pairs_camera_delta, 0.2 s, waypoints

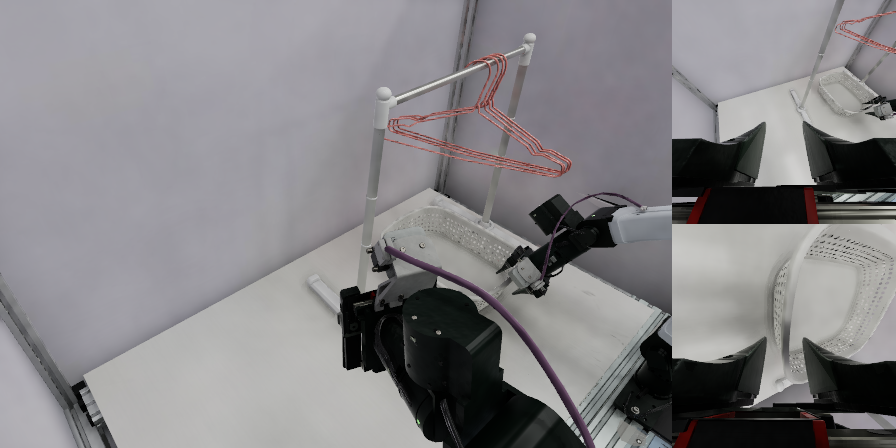R 399 134 1054, -62 59 52, -58 -79 20, 54. L 37 105 556, -32 -45 83, 95 -19 26, 56. Camera 829, 0 -79 -61

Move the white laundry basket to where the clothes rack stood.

R: position x=-10 y=+10 z=+18 rotation rx=+1.5 ry=+0.9 rz=+1.4 grip=-13 | L: position x=+0 y=+0 z=+0 rotation rx=+0.3 ry=-0.7 rz=+0.0 grip=+1
